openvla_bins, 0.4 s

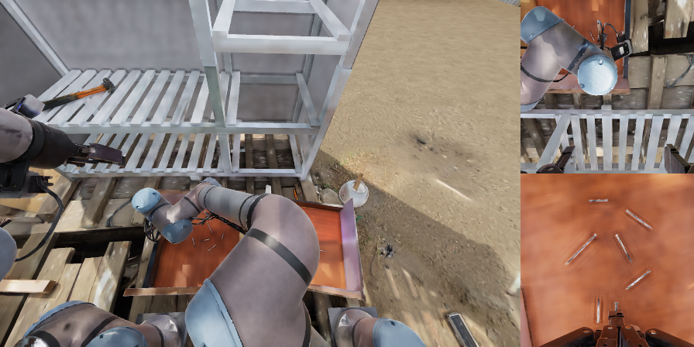R -336 247 812, 3 55 84, -23 82 -53, 1. L -375 -28 441, -2 14 99, -100 1 -3, 87. Camera 897, 1 -59 -81

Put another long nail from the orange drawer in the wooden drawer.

123 134 136 128 128 128 0 128 128 128 128 128 128 255
